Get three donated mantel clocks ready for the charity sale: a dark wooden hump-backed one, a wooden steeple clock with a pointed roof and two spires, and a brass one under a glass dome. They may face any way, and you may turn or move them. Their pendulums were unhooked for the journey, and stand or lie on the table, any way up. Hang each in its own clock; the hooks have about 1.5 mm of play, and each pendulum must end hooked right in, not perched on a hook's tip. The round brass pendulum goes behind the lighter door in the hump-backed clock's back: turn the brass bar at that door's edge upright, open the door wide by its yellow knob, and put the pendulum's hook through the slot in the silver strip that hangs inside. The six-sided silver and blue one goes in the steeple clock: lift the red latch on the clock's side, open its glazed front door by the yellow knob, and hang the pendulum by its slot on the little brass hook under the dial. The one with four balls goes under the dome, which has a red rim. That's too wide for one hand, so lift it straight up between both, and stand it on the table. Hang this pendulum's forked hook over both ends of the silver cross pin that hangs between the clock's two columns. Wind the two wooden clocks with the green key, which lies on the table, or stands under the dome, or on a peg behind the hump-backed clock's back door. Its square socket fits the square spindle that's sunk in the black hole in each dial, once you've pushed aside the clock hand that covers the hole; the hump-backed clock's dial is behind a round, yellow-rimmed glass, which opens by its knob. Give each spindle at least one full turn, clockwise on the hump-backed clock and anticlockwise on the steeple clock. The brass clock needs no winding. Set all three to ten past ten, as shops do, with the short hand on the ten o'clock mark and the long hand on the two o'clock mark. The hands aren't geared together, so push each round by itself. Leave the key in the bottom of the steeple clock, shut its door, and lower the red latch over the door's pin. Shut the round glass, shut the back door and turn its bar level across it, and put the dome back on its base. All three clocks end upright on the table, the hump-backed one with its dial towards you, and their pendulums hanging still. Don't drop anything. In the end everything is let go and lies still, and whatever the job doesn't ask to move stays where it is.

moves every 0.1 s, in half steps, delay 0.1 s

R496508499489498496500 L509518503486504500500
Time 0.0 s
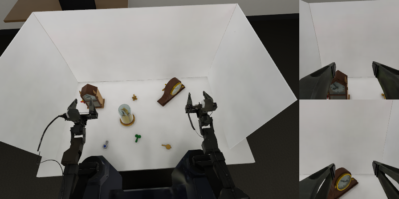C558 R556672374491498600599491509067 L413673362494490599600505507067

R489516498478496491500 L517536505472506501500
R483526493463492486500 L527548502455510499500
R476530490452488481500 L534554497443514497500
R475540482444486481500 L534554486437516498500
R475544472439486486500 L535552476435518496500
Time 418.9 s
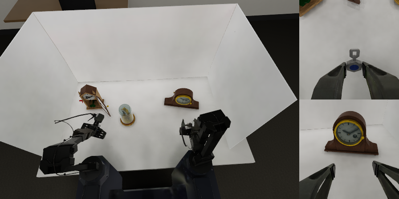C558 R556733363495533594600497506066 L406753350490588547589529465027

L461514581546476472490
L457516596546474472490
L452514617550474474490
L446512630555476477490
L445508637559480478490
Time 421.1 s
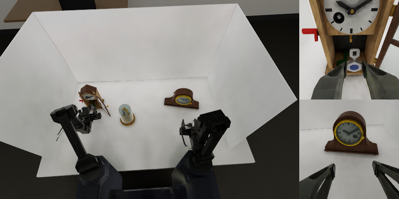C558 R556733363495533594600497506066 L390760399496526597600503504027

L494500527
L500502522
L505502521
L509502519500502502490
L511502520
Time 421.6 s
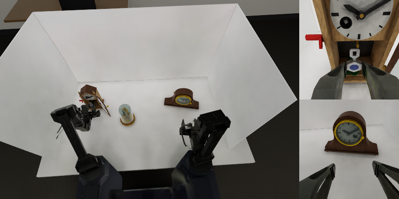C558 R556733363495533594600497506066 L387759403493524597600504506027

L511502518
L510500513
L509500509
L511500508
L509500507
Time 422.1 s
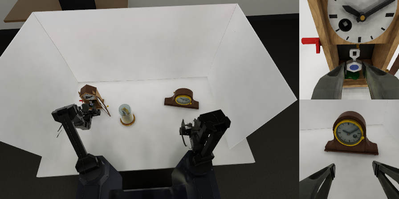C558 R556733363495533594600497506066 L387760405493524597600505506027

L511500508
L511500508
L513500506
L511502504
L513500504
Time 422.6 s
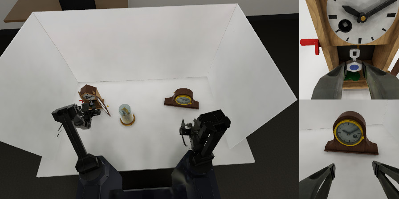C558 R556733363495533594600497506066 L387760406493524597600505506027

L511500504
L511500504
L511498502
L504498501
hold
hold
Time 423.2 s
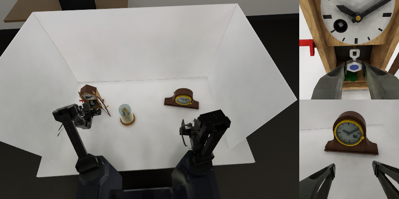C558 R556733363495533594600497506066 L388760407494524597600505505027

hold
L502498500
L502496498
L504498497
L504498499
L502496502
hold
L500498502
L501496504
L498496502
L498498502
hold
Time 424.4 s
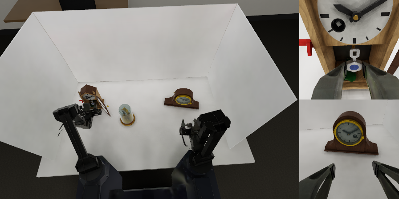C558 R556733363495533594600497506066 L389760407494525597600505505027

L499496504
L498496502
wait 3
L500498502
L499496504502498500490
L501498504
L501498504
L503500504
L501500504
hold
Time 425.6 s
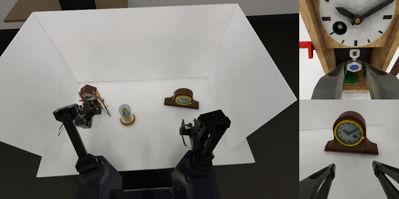C558 R556733363495533594600497506066 L388760408493524597600505506027

L503500504
L503502504
L503502506
L503500506
L503500504
L503500504
L503502504
L505502503
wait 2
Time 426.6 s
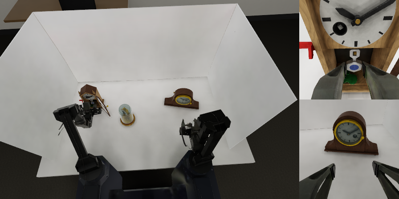C558 R556733363495533594600497506066 L388759409493524597600505506027

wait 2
L499502496
L499502494
L501502492
L500502490
L500504486
L501506482
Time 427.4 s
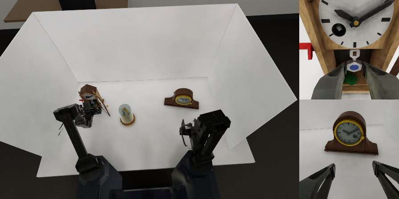C558 R556733363495533594600497506066 L389759409493523597600505506027

L499504480
L501504480
L497506482
L496504487
L494504489
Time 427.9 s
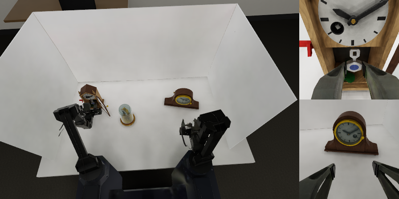C558 R556733363495533594600497506066 L389759407494522597600504506027

L496504488
L494504489
L494502491
L493500495
L493500497
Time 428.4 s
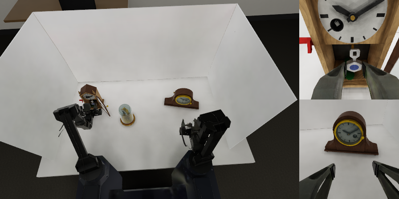C558 R556733363495533594600497506066 L389760406493524597600504506027

hold
hold
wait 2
L502498502501502492490
L505500505499504484490
L503500508500502486490
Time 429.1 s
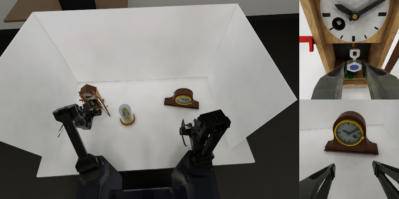C558 R556733363495533594600497506066 L390760406494524597600502505027

L499498508499500494490
L500494510
L500494510
L500494512
L502494512
